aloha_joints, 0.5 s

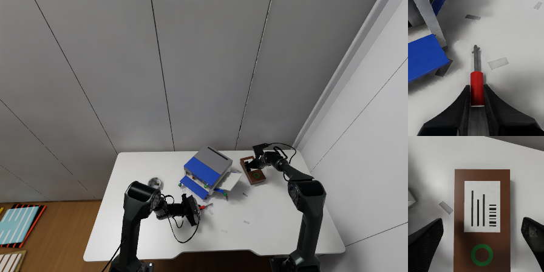R joints 3 124 -85 5 32 -16, 502 -264 80, 41 11 -91, 27 -96 1, 99. L joints -21 125 -36 50 -47 -4, 281 55 17, 27 -73 -63, -94 -35 0, 16. Camera -84 59 985, 67 -3 -74, -3 -100 2
[-0.372, 2.175, -0.622, 0.881, -0.824, -0.073, 0.16, 0.049, 2.166, -1.479, 0.082, 0.558, -0.272, 0.99]

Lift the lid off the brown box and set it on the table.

[-0.372, 2.175, -0.622, 0.881, -0.824, -0.073, 0.00, 0.042, 2.231, -1.435, 0.097, 0.451, -0.286, 1.00]
